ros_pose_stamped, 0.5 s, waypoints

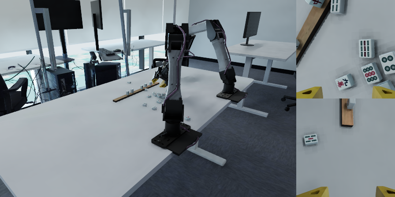R 422 -303 146, 20 62 -76, 96 2 27, 38. L 312 12 81, 61 7 -79, -61 -60 -52, 39. Camera -396 932 476, 60 -70 -39, -76 -65 0
right_pose: {position: {x: 0.4224, y: -0.3029, z: 0.1461}, orientation: {x: -0.623, y: -0.700, z: -0.319, w: 0.141}}
right_gripper: {position: 0.0378}
left_pose: {position: {x: 0.3117, y: 0.0117, z: 0.0815}, orientation: {x: -0.851, y: 0.415, z: -0.272, w: 0.172}}
left_gripper: {position: 0.0391}

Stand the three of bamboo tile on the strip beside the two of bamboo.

right_pose: {position: {x: 0.4224, y: -0.3028, z: 0.1460}, orientation: {x: -0.623, y: -0.699, z: -0.320, w: 0.142}}
right_gripper: {position: 0.0385}
left_pose: {position: {x: 0.2277, y: 0.1373, z: 0.0721}, orientation: {x: -0.784, y: 0.598, z: -0.010, w: 0.166}}
left_gripper: {position: 0.0397}
